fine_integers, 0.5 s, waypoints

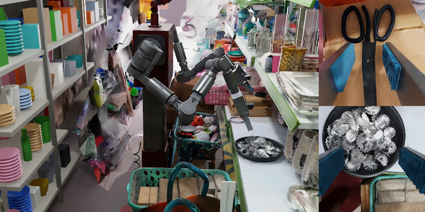R 446 -337 151, 41 4 -91, 9 -100 0, 66. L 518 228 130, 64 -11 -76, -20 -98 -4, 34. Base. Camera 250 -1894 792, -12 93 -34, 99 13 0
44640,-33671,15134,-30514,-1327,-6559,6612,51809,22790,12956,28935,-3167,10787,3357,0,0,0

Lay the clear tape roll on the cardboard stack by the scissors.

44526,-33598,15113,-30510,-1340,-6547,6497,50662,22523,16411,29023,-3193,10697,3384,-4,-5,0
